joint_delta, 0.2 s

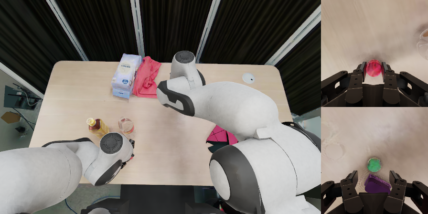R joints 9 33 8 -107 -7 140 104, 610 -73 70, -1 0 -100, -78 62 0, 58. L joints 32 5 -44 -169 22 172 -149, 299 149 32, 0 -1 -100, 94 -35 0, 28. Camera 206 2 902, 38 1 -93, 5 -100 1

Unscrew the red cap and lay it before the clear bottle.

R501507498498498508502500 L500500500500500500500525
